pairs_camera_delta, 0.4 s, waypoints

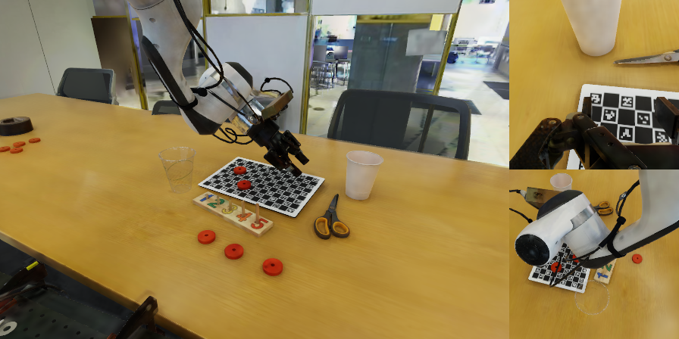R 127 -6 792, 73 68 6, -40 50 -77, 64. Camera 407, 0 -90 -44

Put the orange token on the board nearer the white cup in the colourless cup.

position x=-104 y=-5 z=-14 rotation rx=+22.2 ry=+12.2 rz=+36.6 grip=+1
